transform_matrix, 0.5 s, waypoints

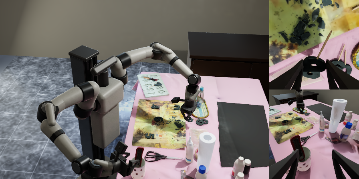R 421 -270 234, 18 95 -27, 98 -19 1, 57. L 399 323 67, 0 -1 -100, -4 100 -1, 39. Base. Camera 1006 -1072 1285, -48 67 -56, 81 58 0
right matrix: 0.040 0.982 0.183 0.421 0.263 -0.187 0.946 -0.270 0.964 0.011 -0.266 0.234; gripper: 0.057
left matrix: -0.999 -0.039 -0.003 0.399 -0.039 0.999 -0.009 0.323 0.004 -0.009 -1.000 0.067; gripper: 0.039
base: 0.000 0.000 0.000

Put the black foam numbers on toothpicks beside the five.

right matrix: 0.039 0.982 0.185 0.421 0.264 -0.189 0.946 -0.270 0.964 0.012 -0.267 0.234; gripper: 0.058
left matrix: -0.995 -0.070 0.071 0.403 -0.073 0.997 -0.037 0.287 -0.068 -0.042 -0.997 0.066; gripper: 0.032
